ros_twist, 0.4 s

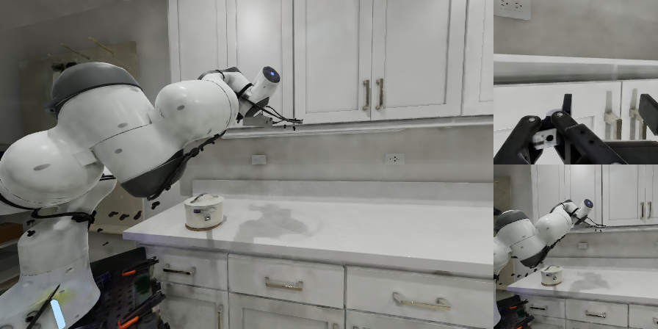R 662 77 538, 34 91 -25, -94 35 -1, 65. Camera 153 -599 350, 61 79 -5, 79 -61 -2

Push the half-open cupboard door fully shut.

twist: {linear: {x: -0.020, y: -0.014, z: -0.002}, angular: {x: 0.01, y: 0.01, z: -0.01}}
gripper: {position: 0.066}
